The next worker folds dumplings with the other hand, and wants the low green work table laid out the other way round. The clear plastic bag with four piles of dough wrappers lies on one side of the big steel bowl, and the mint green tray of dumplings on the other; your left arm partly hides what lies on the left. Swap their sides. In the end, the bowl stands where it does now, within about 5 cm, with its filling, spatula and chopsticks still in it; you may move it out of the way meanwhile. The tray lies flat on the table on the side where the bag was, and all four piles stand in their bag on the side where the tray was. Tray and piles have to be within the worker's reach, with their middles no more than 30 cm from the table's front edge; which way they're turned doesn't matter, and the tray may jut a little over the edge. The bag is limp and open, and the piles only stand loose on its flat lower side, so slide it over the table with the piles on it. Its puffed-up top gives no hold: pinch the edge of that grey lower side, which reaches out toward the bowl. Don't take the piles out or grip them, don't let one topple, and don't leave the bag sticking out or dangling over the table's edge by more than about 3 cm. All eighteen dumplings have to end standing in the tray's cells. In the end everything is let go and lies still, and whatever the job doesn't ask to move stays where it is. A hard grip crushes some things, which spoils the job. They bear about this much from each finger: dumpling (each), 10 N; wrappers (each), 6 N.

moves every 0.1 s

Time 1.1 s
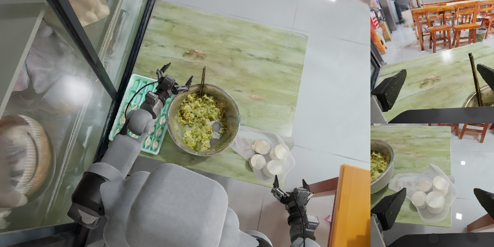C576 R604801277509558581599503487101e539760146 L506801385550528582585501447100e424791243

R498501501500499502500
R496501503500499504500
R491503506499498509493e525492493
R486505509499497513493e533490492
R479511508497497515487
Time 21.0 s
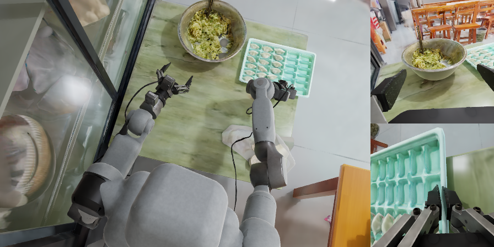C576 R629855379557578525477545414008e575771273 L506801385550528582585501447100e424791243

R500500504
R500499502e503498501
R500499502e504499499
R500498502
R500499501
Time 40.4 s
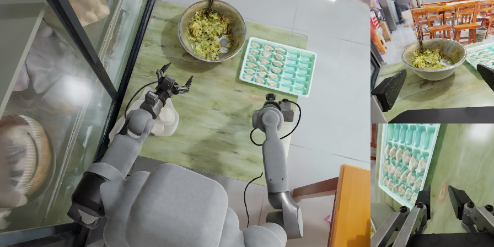C576 R603836365523583550502551414030e589784235 L506801385550528582585501447100e424791243

R552522533492523505500e482489565
R546522528492521505500
R533518518494515504500
R521511512496510502500
R510508503498505501500
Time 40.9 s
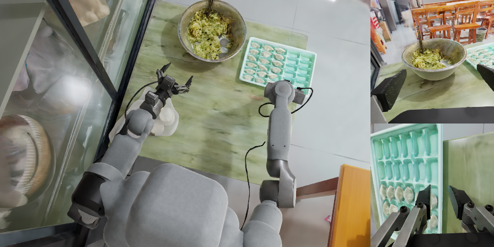C576 R620843376530589536476543413030e584778258 L506801385550528582585501447100e424791243

R503504501e504496504
R501502499e505498500
R502500499
hold
hold
R502503501
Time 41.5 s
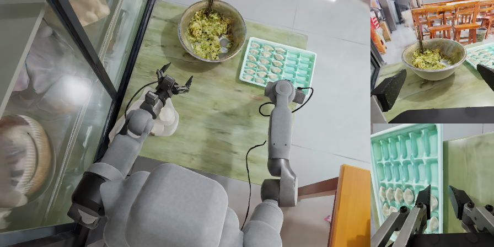C576 R621844376530589535475543413030e584777259 L506801385550528582585501447100e424791243

R503506502
R506515503500499500500
R509521505
R511525504499499500500e504491509
R511525505499498500500e504490511
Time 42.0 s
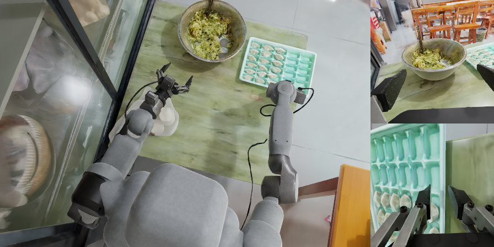C576 R624852380529588537477544413030e585775262 L506801385550528582585501447100e424791243

R510517502
R506512499
R500506501499500501470
R499503501500500501470
R500501501500500500480
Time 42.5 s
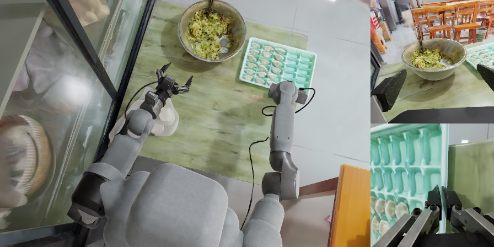C576 R627856380529589536477543413008e585773265 L506801385550528582585501447100e424791243

R499502499500500500493e504498499
R499502499500500500493e504498499
R500501499499499500493
hold
hold
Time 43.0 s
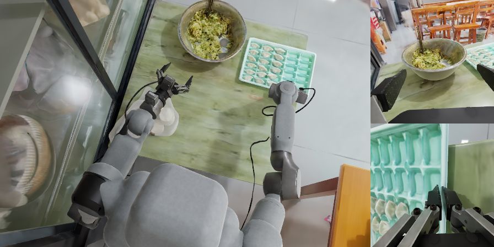C576 R627856380529589536477543412008e586772265 L506801385550528582585501447100e424791243

hold
hold
R500500499
R500499499
R501499497500498500493
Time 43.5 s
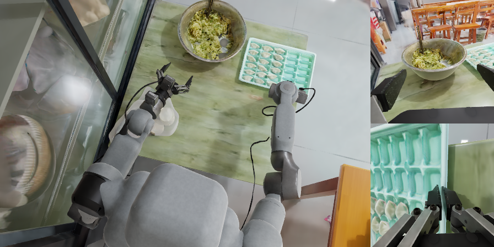C576 R627856380528589536478542412008e587772264 L506801385550528582585501447100e424791243

R502498495500497500493
R504498490501494500493
R505498487501491500493
R508499482500488499493e523503471
R508498480500486499493e524501469
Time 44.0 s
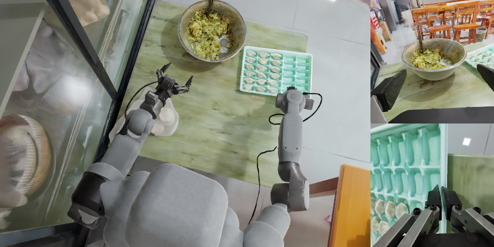C576 R629856373523589539491542410008e593774254 L506801385550528582585501447100e424791243

R508498479500484499493
R507498480501484500493
R507499481501484500493
R507499481501484500493
R506499481500484500493
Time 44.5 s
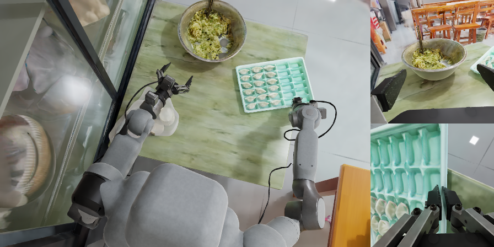C576 R633855363510589545517543411008e603772240 L506801385550528582585501447100e424791243

R506499481500485500493
R505499482500485499493
R504499483500484499493
R503499484500484500493
R504499484500484500493
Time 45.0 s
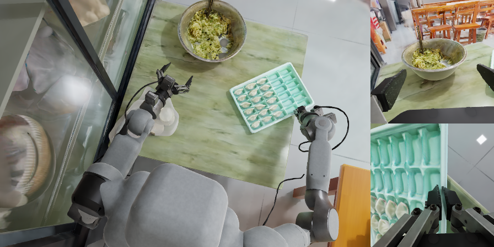C576 R634855354497589546541543420008e611767232 L506801385550528582585501447100e424791243

R505499484500484499493
R505499484500484499493e519479493
R503499485500485500493e525468497
R503499484499484499493
R502499485499484499493
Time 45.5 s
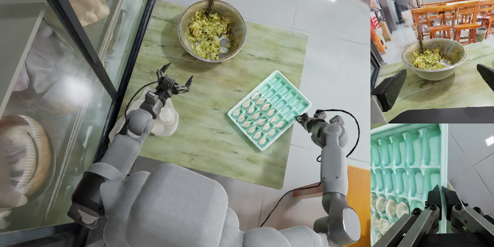C576 R634855346484588544562544435008e621754231 L506801385550528582585501447100e424791243

R501499485499483499493
R501499485499483498493
R502500484499484498493
R499500485500484499493
R499500485500484499493
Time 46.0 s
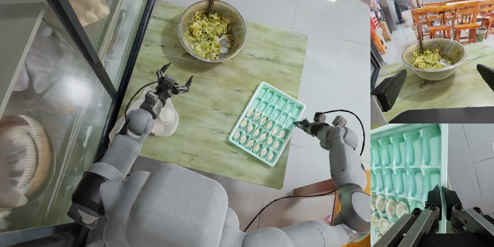C576 R632855339472588538578544456008e627738238 L506801385550528582585501447100e424791243

R496500486499484499493
R494500487499484499493
R494499489500487499493
R495499490500489499493
R496500493500492499493e499490510
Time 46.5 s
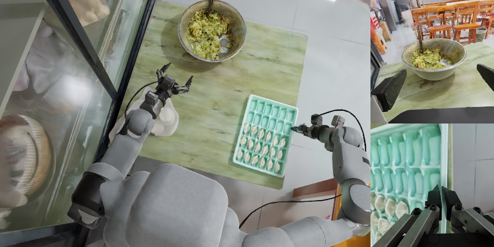C576 R628855333465589530587543475008e627733243 L506801385550528582585501447100e424791243

R497500496500495500493e499489512
R499502498500497499493
R501502499
R501502500
Re499498505
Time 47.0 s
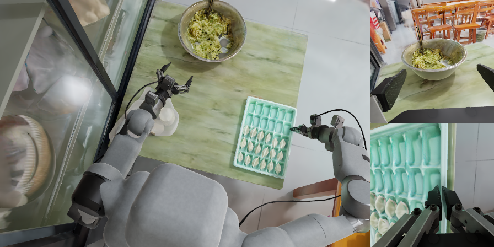C576 R628855333464589529587543478008e627731245 L506801385550528582585501447100e424791243

Re499498505
R500502498
R500502498
R500502498
R500501499
R500501499
R500502498
R500502498
R500501499
R500501499
R500502498
R500501498499499500528
R500500498499499500528
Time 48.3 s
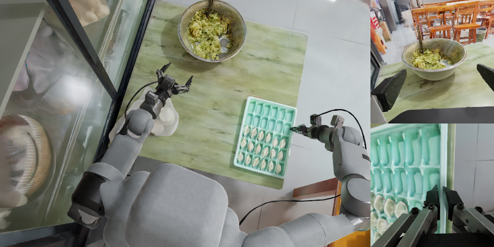C576 R628856333464589528588542478019e627730247 L506801385550528582585501447100e424791243

R500500499500500500523
R499499501500500501507
R499498501e499496504
R499498501
R500498502
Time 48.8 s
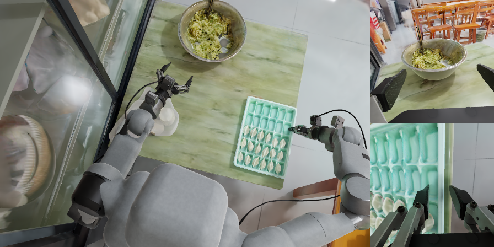C576 R628856332464589528588542478034e627729247 L506801385550528582585501447100e424791243

R499498503
hold
hold
hold
hold
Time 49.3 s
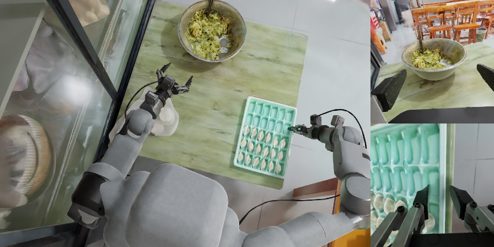C576 R628856332464589528588543478034e627729247 L506801385550528582585501447100e424791243

R502493499
R504487497
R507475494501499499500
R508467491
R497467499503494498500e507470491
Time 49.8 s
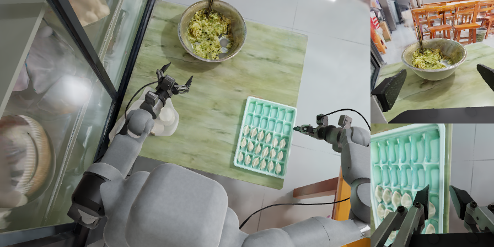C576 R631845331465589529589542480034e630722243 L506801385550528582585501447100e424791243

R485473507505490496500e504472499
R470477514506484494500
R464477519508481492500
R459476524510479491500
R456476525511478491500
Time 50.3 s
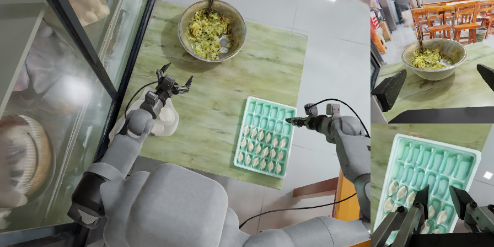C576 R618834340468589532595529513034e630711244 L506801385550528582585501447100e424791243

R456478526510478491500
R458480526510478491500
R459482527510478491500
R460484527510478491500
R460486528510478491500
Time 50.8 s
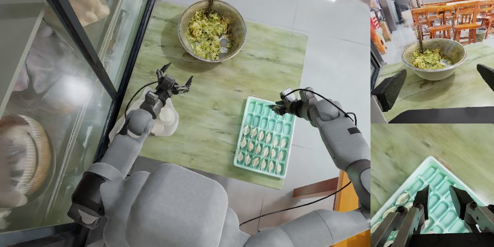C576 R598824354470588536585507553034e627706252 L506801385550528582585501447100e424791243

R461488528511479491500
R463490529511479490500
R463492529510478490500
R463493531510478490500e486506524
R466494532510479490500e486509523
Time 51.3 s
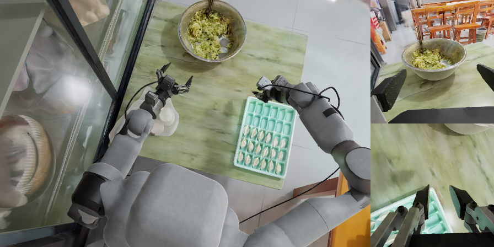C576 R580820370472586541557480580034e620704265 L506801385550528582585501447100e424791243

R464497533510480492500
R463498534510479491500
R467501534510479490500
R468503535510479490500
R470506535510480490500e473517527
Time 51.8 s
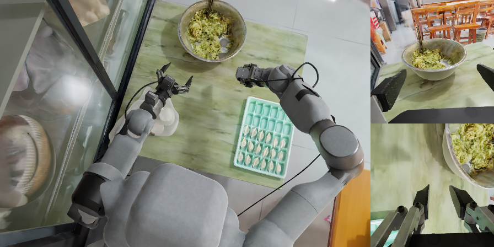C576 R561819387469583546517458589034e607707280 L506801385550528582585501447100e424791243

R470507536510480490500e472521525
R472507533509483493500
R476506530508485494500
R488506521505490495500
R495505513503495496500
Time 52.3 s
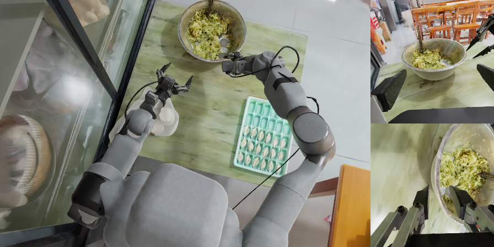C576 R549821401466581548488446583034e595714290 L506801385550528582585501447100e424791243

R500503506501498498500e498509501
R500502501e502508498
hold
hold
hold
R501502500
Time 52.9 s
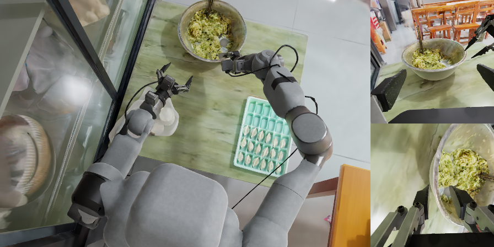C576 R549822402466581548487446583034e595716290 L506801385550528582585501447100e424791243

hold
hold
hold
hold
R499502501
R498505502
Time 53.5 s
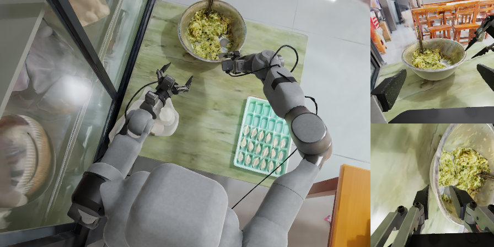C576 R549822402466581548487446583034e594717291 L506801385550528582585501447100e424791243

R495511505
R493516508
R492522511e485527505
R492525512501501500500e481532505
R491523512
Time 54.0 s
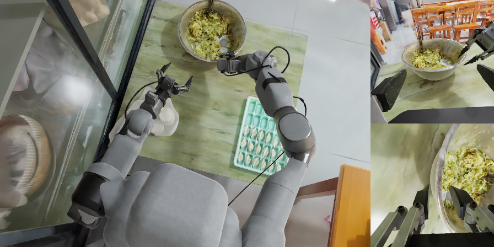C576 R545832406466581548487445583034e587726293 L506801385550528582585501447100e424791243

R493520510
R497512508
R501507505
R501503503500500500466
R500501502500500500466
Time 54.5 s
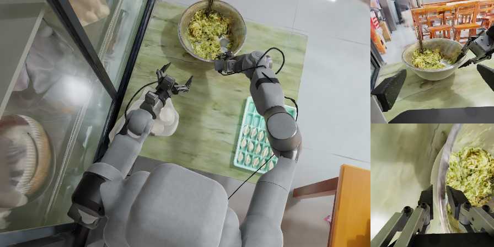C576 R544836409466581549488445583017e580732295 L506801385550528582585501447100e424791243

R500501501500500500476e502506498
R499501499500500500491e503505497
R498501498500500501490
R498501498500500500490
R498501498
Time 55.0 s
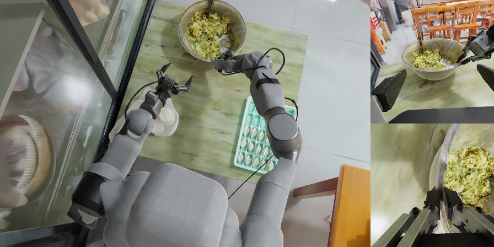C576 R544836410467580549488444582010e581733294 L506801385550528582585501447100e424791243

R499501499
hold
hold
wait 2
R499498500
R499495501
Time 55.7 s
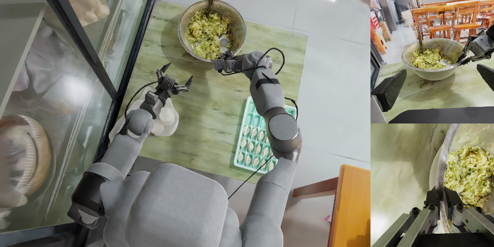C576 R544836410467581549488445582010e581733294 L506801385550528582585501447100e424791243

R499494501
R499494501
R500494497
R500495492
R499496483e527497487
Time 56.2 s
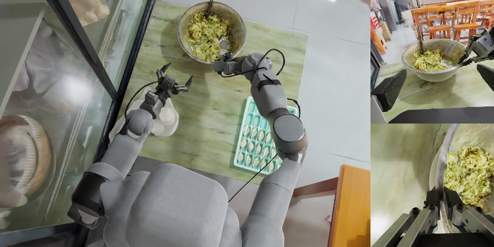C576 R544836406467581549487445583010e586731292 L506801385550528582585501447100e424791243

R498496477e532498483
R494496467500501501491
R491497460500502501491
R488496454500502501491
R487496452501502501491
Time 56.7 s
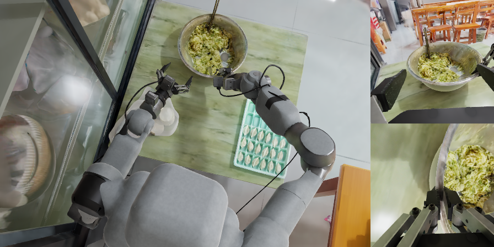C576 R543836388470581550491445583010e603729281 L506801385550528582585501447100e424791243

R486496451501502501491e531503470
R486497451500503501491e527507470
R484497452500504502491
R484497452500504502491
R486497451500504501491
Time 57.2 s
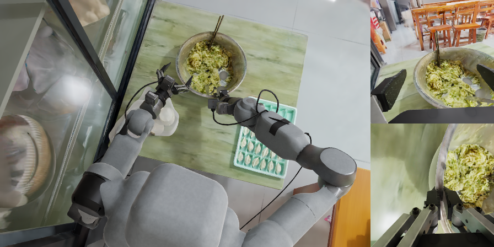C576 R539835365474581553498445583010e615731268 L506801385550528582585501447100e424791243

R487498451500504501491
R488498450500503501491e515511472
R489499450500503501491e514512471
R490499450
R491498451500501501491
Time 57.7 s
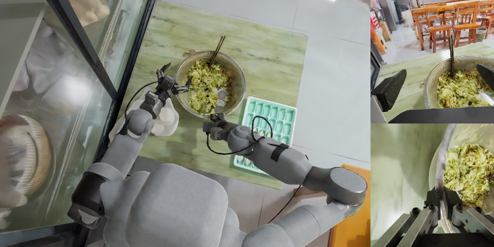C576 R535835341477580555503444583010e622735254 L506801385550528582585501447100e424791243

R493498451
R494499450
R495499450
R496499450
R496499456e507505471
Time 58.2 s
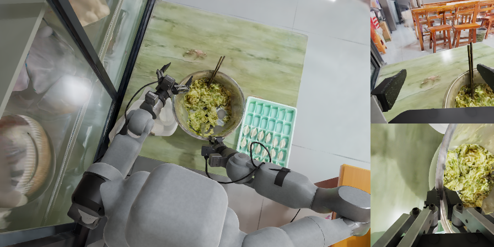C576 R533835318477580555503444583010e627735242 L506801385550528582585501447100e424791243

R496500460e506505474
R497500469
R498500475
R500500485
R500500492
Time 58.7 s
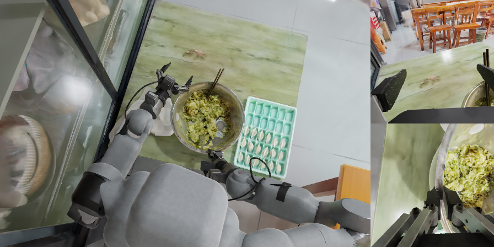C576 R532835305476580555503444583010e629735235 L506801385550528582585501447100e424791243

R501502496e499485521
R502504498e498483527
R503504499
R503503499
R503503499
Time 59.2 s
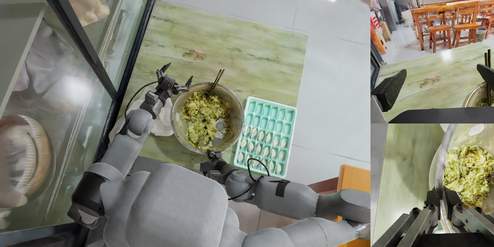C576 R531835305476580555503444583010e629731241 L506801385550528582585501447100e424791243

R503503499
R503503499
R503503499
R503503499
R503503499
R503503499
R503503499
R503503499
R503503499
R503503499
R505503499
R507503499499499499491
R512503499499496500491e504483499
R516503499500493500491
R520503500500493499491
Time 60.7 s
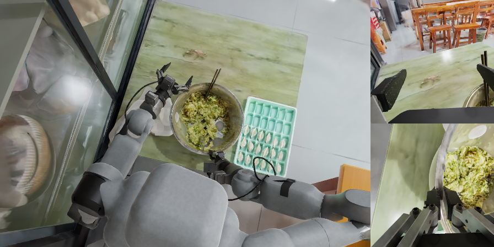C576 R533835304470579553497444583010e630725240 L506801385550528582585501447100e424791243

R521503500500494498491
R518503501501496498491
R516504502501497499491
R512505503
R510507503
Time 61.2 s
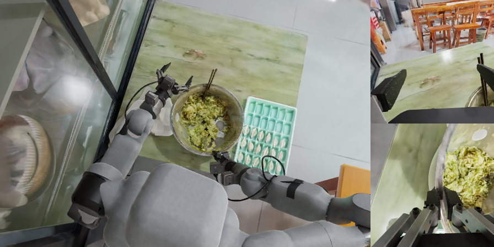C576 R537835304465579551491443582010e632720237 L506801385550528582585501447100e424791243

R510507503499502498491
R510506503499502498491
R510506503
R510506502
R510506502
R510506503
R510506503
R510506502
R510506502
R510506503
R510506503
R510506502
R510506503
R509503502
R509500500
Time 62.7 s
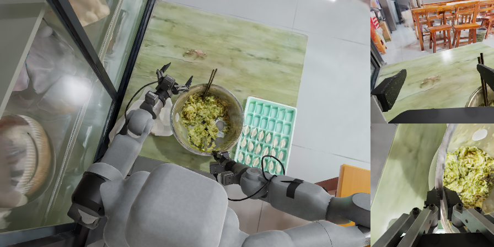C576 R537835304466579551491443582010e632720237 L506801385550528582585501447100e424791243

R508497499
R506494498
R504495497
R503496496501502499491
R503498493
